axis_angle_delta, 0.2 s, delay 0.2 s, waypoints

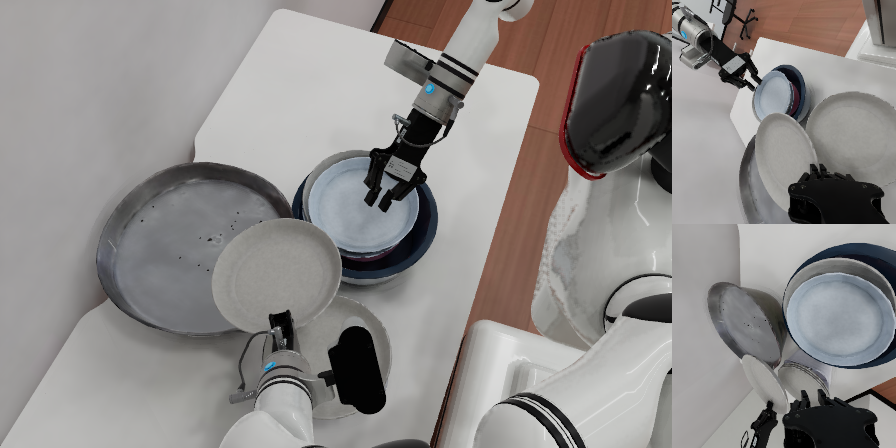R 301 -40 222, 26 71 -65, -78 -25 -58, 18. L 355 180 202, 28 -63 -73, -44 59 -68, 5. Camera 183 471 1023, 17 -49 -86, -94 -34 0

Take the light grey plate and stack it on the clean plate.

right position: -5.6 -4.5 -4.6; rotation: 0.25 -0.01 -0.97 5.7; gripper: 1.8
left position: -8.2 4.6 -3.0; rotation: -0.01 -0.86 0.51 1.8; gripper: 0.0
